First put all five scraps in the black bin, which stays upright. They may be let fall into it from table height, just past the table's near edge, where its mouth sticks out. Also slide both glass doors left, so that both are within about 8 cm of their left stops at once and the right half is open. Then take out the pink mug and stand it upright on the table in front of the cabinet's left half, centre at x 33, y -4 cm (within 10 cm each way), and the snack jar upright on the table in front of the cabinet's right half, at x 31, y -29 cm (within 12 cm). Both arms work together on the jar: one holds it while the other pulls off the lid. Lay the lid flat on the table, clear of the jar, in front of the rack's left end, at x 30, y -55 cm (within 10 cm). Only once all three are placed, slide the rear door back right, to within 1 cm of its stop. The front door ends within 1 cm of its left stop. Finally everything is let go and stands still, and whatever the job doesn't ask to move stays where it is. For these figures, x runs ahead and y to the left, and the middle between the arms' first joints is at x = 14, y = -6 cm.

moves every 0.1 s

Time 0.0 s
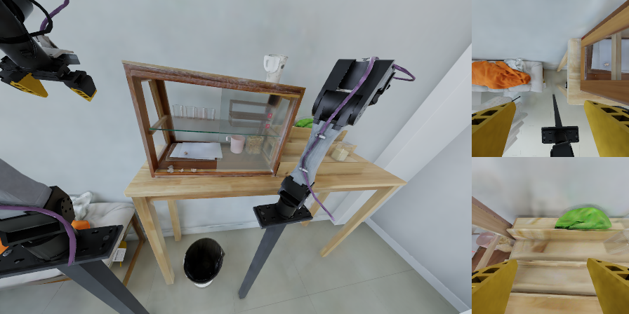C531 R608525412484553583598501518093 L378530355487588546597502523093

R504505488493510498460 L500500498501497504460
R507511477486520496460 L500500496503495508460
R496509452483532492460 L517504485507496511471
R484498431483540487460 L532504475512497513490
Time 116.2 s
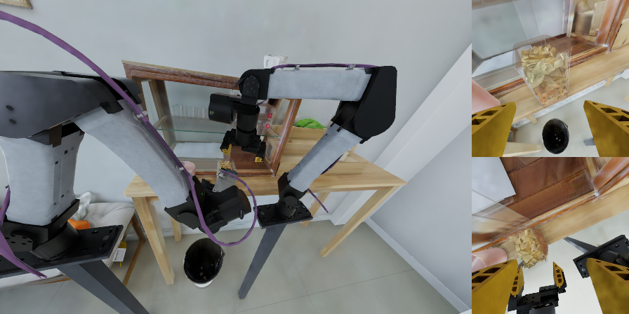C531 R516561354513592537596497473092 L498591343510528596598514486092

R503499499 L508518516512482480500
L503512521510484487500
L497505525508485493500
L492503529507485497500
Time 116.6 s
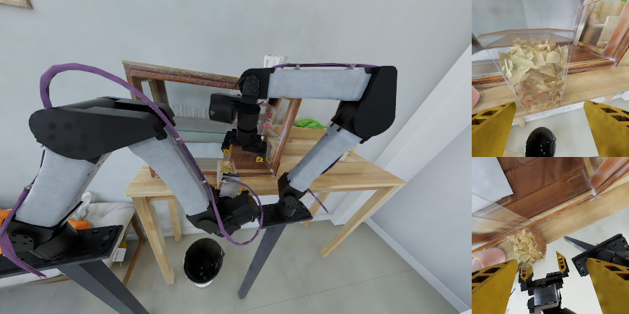C531 R516561353514592536596496472092 L502595349501520598600499499092

L490505525506487500500
L489508519505489503500
L490510510503493505500
L490509504502495506500
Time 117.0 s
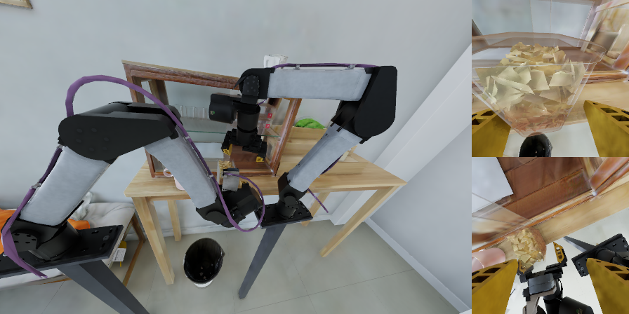C531 R516561353514592536596496472092 L502594354495518598600495506092

L490509501502496507500
L491509501502496507500
L491508501502496507500
L491509501502496507500
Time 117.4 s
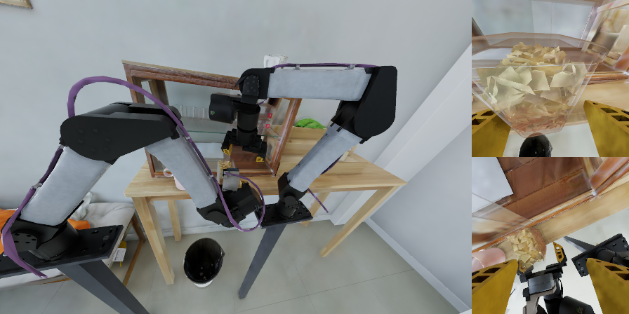C531 R516561353514592536596496472092 L502595355493517598600495508092

L491509500501497507500
L493506500501498505500
L496502500
hold
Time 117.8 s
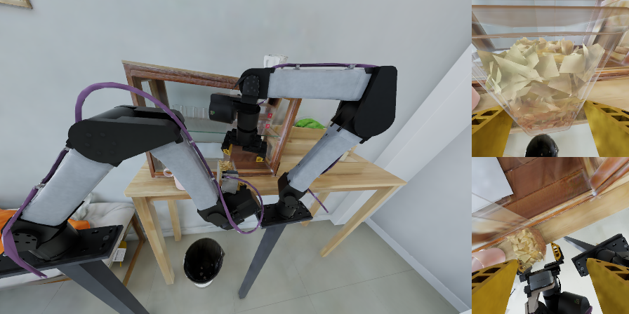C531 R516561353514592536596496472092 L500596354490515598600500510092

hold
hold
hold
L501500500500500500460
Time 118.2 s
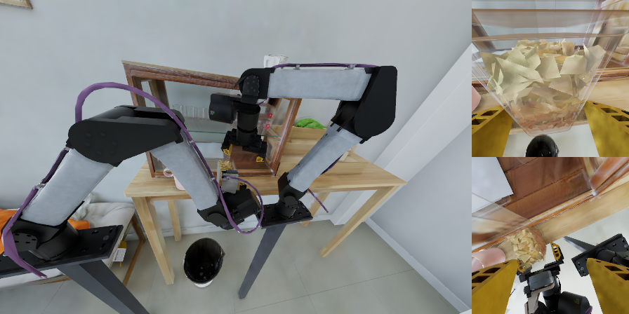C531 R516561353514592536596496472092 L499596355490515598600500510083

L501500500500500500460
L501500500500500500460
L501500500499501500460
L501500500499501500460
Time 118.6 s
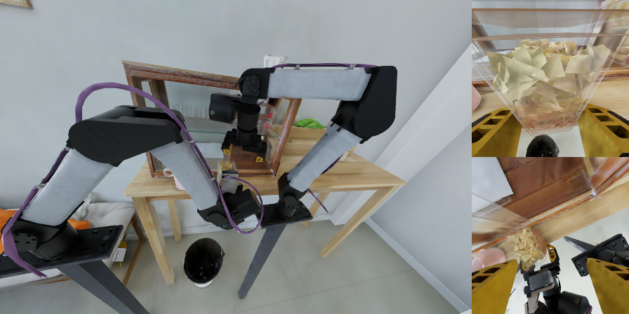C531 R516561353514592536596496472092 L499596355490515598599501510066

L501501500499501500460
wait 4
L503496500
L506491499500502499490
L510488500500504498490
L514485500500506497490
L515485500501508496490
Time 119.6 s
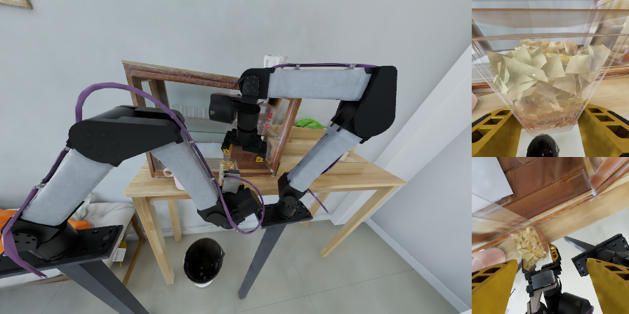C531 R516561353514592536596496472092 L501596355493516598600502507066

L514484500501509496490
L516484500502512495490
L520483500502515494490
L526483499502520494490
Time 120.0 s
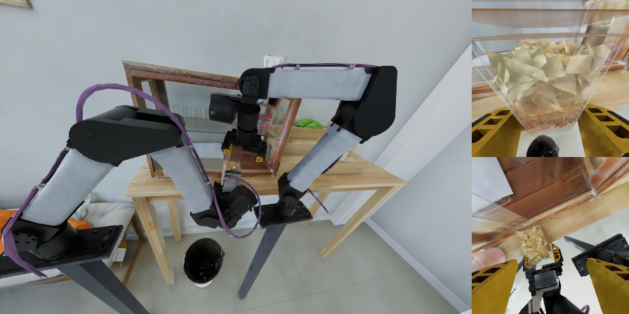C531 R516561353514592536596496472092 L504596355503516599600503497066

L531483499502523494490
L530485499502525494490
L527488500502524495490
R491508506501500504500 L520490501502519494490
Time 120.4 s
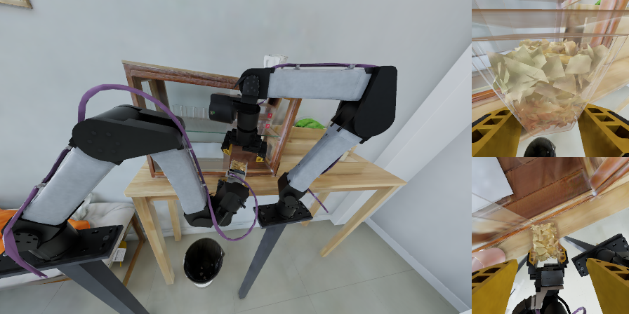C531 R516561353514592536596497472092 L510596356522518596597504477066

R483515511502501508500 L516491502503515494490
R490526513502502505500 L513496501502511494490
R502535511500502500500 L510502500502507495490
R507533509500501497500 L508501499501506496490
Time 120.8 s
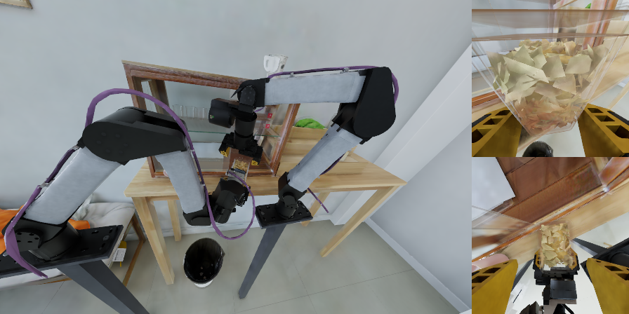C531 R515568357511593536595501468092 L512596357529516594596502471066

R506528508500501498500 L506500498501505497490
R506523505499500497500 L506500498501505499490
R510521503499500495500 L506500497501504499490
R510516500499499495500 L506500497500504498490
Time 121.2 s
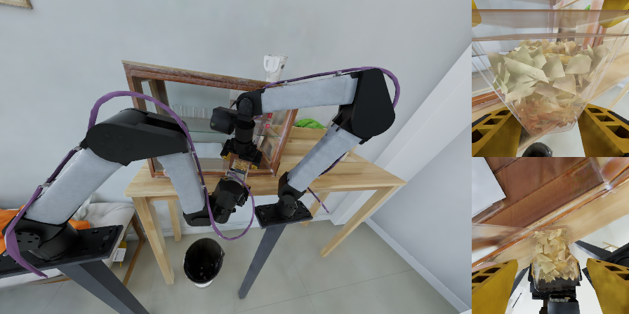C531 R516573359514592536594500466092 L512596358529515594595501470066

R508512499499499496500 L506500497500504498490
R506508499499499497500 L505500497500504498490
R505507499499499497500 L505500497500503499490
R506507498499499497500 L503499498
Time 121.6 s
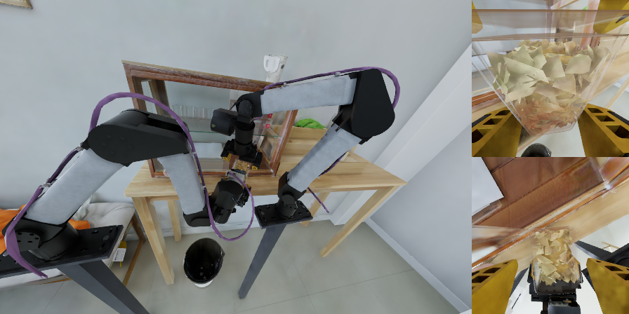C531 R517574359514592535594499465092 L513596357532515594595501468066

R506507498499498497500 L502500498
R505506498499499497500 L501500499
R503504499
hold
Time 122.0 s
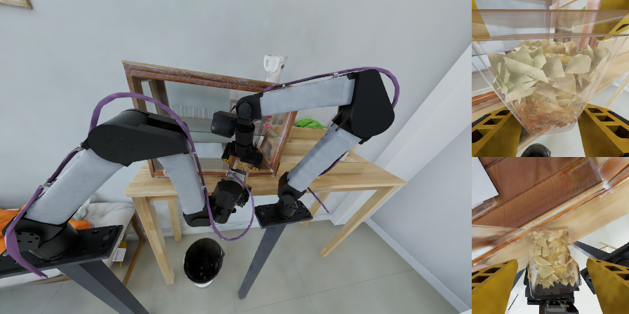C531 R518575359516592535594497466092 L513596357532515593594501467066

hold
hold
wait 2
R500500500500500500494
R500500500500500500494
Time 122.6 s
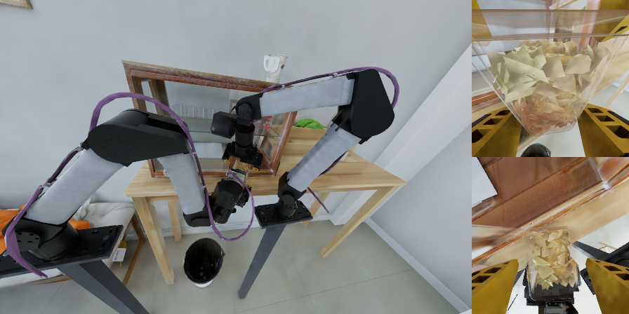C531 R518575359516592535594496466089 L513596357532515593594501467066

R500500500500500500488
R500500500500500500488
R500500500500500500488
R500500500500500500488
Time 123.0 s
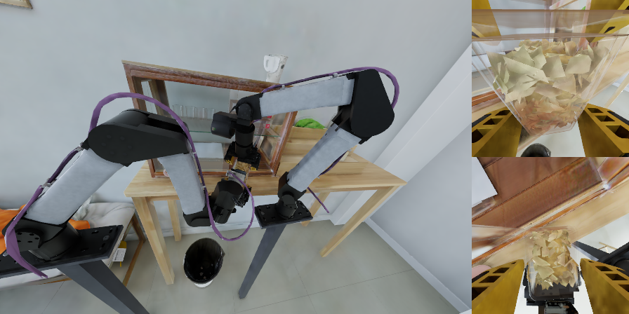C531 R518576359516592535594496466072 L513596357532515593594501467066

R500500500500500500488
R500500500500500500488
R499500500501500501488
R499500500501500501494
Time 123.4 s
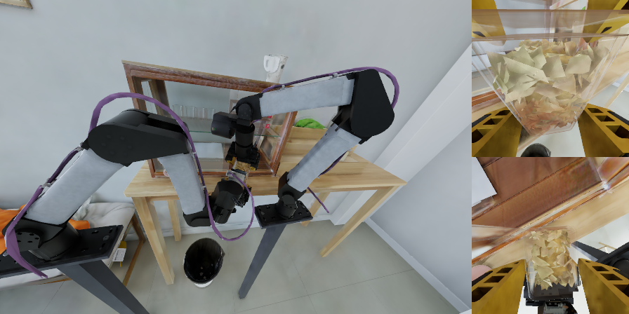C531 R518576359516592535594496466067 L513596357532515593594501467066

R499500500500500501494
R499500500500500501494
R499500500500500501504
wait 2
R500497500
R501494500500500500500
R501487500
R502479499
R501474500
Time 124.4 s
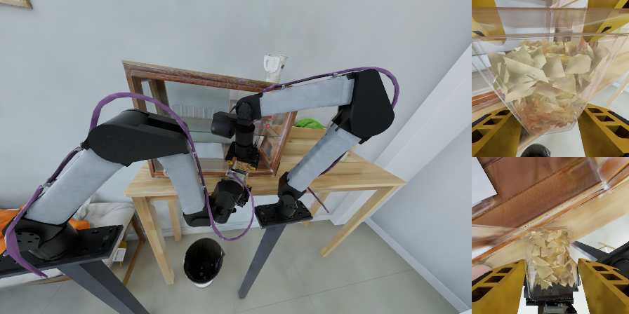C531 R518575359516592534594496467067 L514596357533515593594500467066

R499469500
R500472500 L499503500
R501477501 L498506499499500504490
R500480501 L496510499499500506490
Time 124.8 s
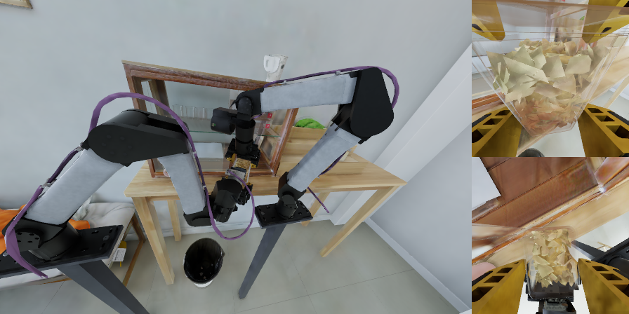C531 R518572359517593534594495467067 L514593358533512594594495467066

R500481501 L496510499498500506490
R500481501 L496509499499500505490
R500481501 L497509499499500505490
R500483501 L496510499499500506490
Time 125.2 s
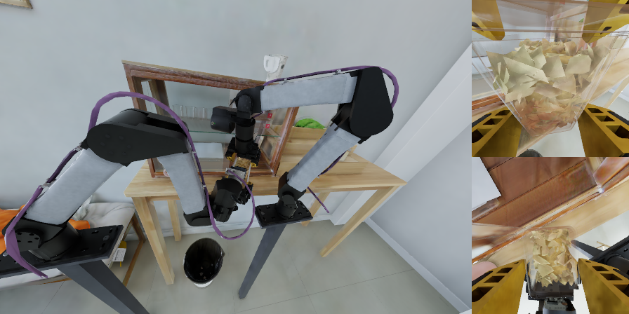C531 R518571358517593533594494467067 L515592357534510594594494467066

R500486501 L496513499498500507490
R500490502 L495516499498500508490
R500493502 L494519498497500509490
R500496502 L494522498497500509490
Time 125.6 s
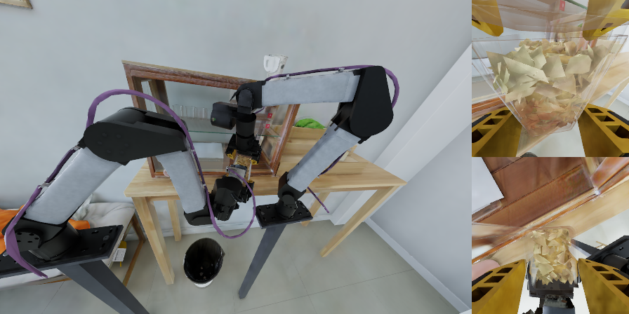C531 R518568358517593533594494467067 L515590358534509594594492467066

R500498502 L493522498497500510490
R503506499 L498507500
R505512497498500497500 L500498500
R504513497498500497500
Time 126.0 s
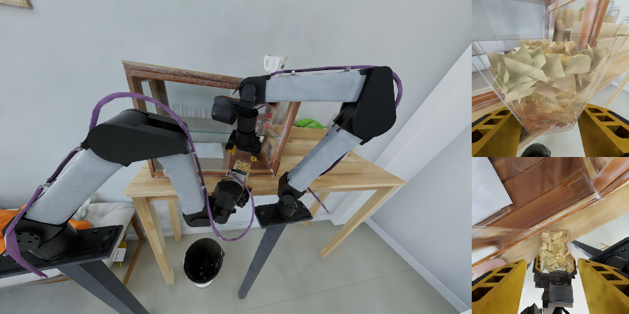C531 R517565359514592536594498467067 L514596357533515593594501466066

R504512497498500497500
R501508498
R498504499
R496503500
